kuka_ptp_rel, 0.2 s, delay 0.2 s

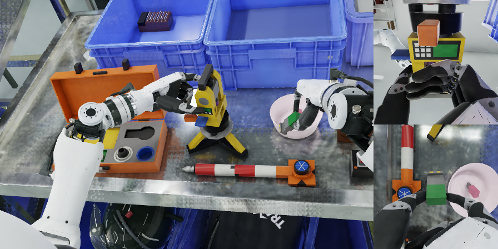R joints -76 -53 67 -96 -4 40 42, 548 -227 117, 9 33 -94, 100 -3 9, 23, tips 14 102 190, 12 156 200, -3 112 149, -21 118 147, -39 122 154. L joints -54 2 -15 -57 -2 19 -46, 601 -41 145, -22 -96 15, 97 -22 0, 66, tips 73 91 183, 65 181 187, 66 116 142, 83 113 134, 100 129 128. Camera 3 -176 721, 66 21 -72, 10 -98 -19

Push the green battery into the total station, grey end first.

R: PTP_REL {A1 8.40, A2 2.12, A3 -8.48, A4 0.36, A5 -8.61, A6 -0.37, A7 -8.55}
R: GRIP(0.0)
L: GRIP(20.2)
